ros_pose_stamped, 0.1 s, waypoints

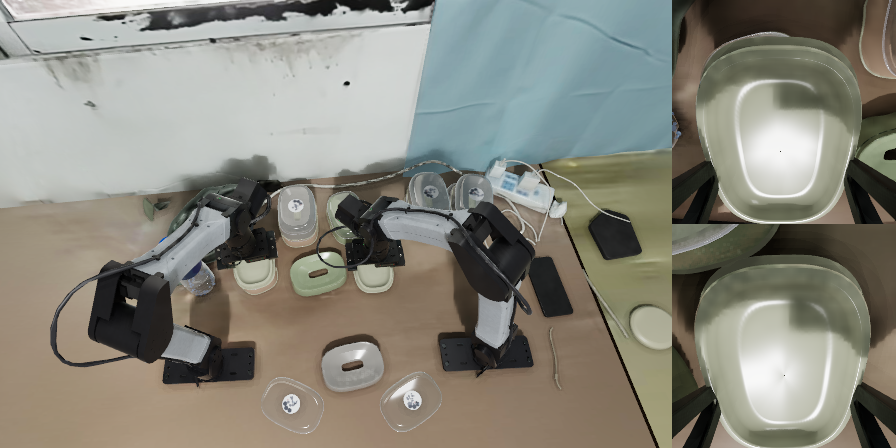R 224 -75 25, -1 -1 -100, 5 -100 1, 88. L 228 216 83, 4 -2 -100, 17 -98 2, 87. Camera -151 24 973, 46 -1 -89, -4 -100 -1
right_pose: {position: {x: 0.2239, y: -0.0747, z: 0.0250}, orientation: {x: 1.000, y: 0.024, z: -0.006, w: 0.004}}
right_gripper: {position: 0.0879}
left_pose: {position: {x: 0.2277, y: 0.2158, z: 0.0829}, orientation: {x: 0.996, y: 0.086, z: 0.018, w: 0.011}}
left_gripper: {position: 0.0873}

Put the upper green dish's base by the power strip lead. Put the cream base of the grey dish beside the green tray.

right_pose: {position: {x: 0.2284, y: -0.0703, z: 0.0561}, orientation: {x: 0.999, y: 0.025, z: 0.027, w: -0.031}}
right_gripper: {position: 0.0825}
left_pose: {position: {x: 0.2132, y: 0.2005, z: 0.0936}, orientation: {x: 0.999, y: 0.018, z: 0.035, w: 0.019}}
left_gripper: {position: 0.0821}
